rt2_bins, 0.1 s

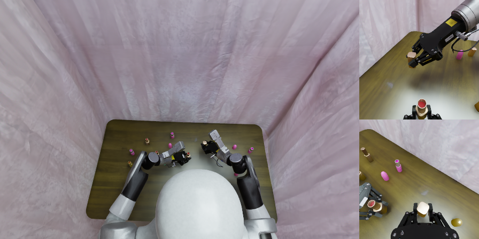R 468 -126 110, 66 47 -58, 58 -82 0, 22. L 415 -26 60, 27 -77 -57, -94 -33 0, 23. Camera 17 30 1185, 50 -2 -87, -4 -100 0

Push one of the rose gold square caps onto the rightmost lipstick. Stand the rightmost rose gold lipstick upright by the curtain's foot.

0 126 129 128 128 128 141 255 137 120 128 128 127 114 255
